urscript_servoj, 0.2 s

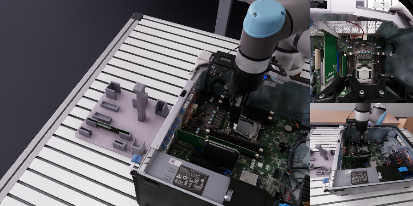R joints 55 -106 142 -127 -91 -124, 322 -63 92, 0 0 -100, -100 1 0, 61. Camera 950 -21 828, -58 -27 -77, -41 91 0
servoj([0.9644, -1.8535, 2.4837, -2.2105, -1.5800, -2.1672])
rq_move(76)

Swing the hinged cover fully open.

servoj([0.9718, -1.8132, 2.5120, -2.2789, -1.5804, -2.1674])
rq_move(53)
